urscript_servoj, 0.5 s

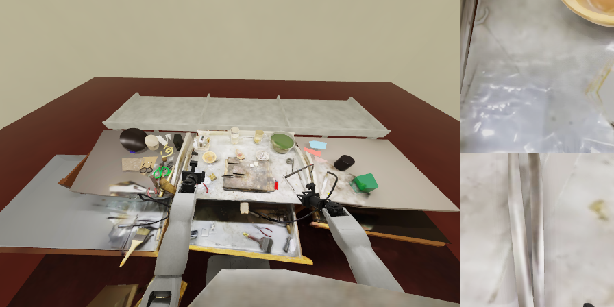R joints 19 -26 -6 92 -11 -27 26, 479 -391 305, 68 25 -69, 32 -95 -3, 44. L joints -5 8 0 -96 -1 41 0, 598 292 380, 77 10 -63, -1 -99 -16, 89. Torso joints -170. Base. Camera 160 60 1114, 63 0 -77, 0 -100 0
servoj([0.3258, -0.4589, -0.1091, 1.6127, -0.1882, -0.4748, 0.4539]) # right
rq_move(132) # right
servoj([-0.0918, 0.1416, 0.0038, -1.6827, -0.0191, 0.7107, -0.0025]) # left
rq_move(3) # left
set_torso([-0.170])
set_base([0.000, 0.000, 0.0000])

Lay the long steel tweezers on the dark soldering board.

servoj([0.2749, -0.4443, -0.0780, 1.5429, -0.1748, -0.4458, 0.4465]) # right
rq_move(131) # right
set_base([0.000, 0.000, 0.0006])
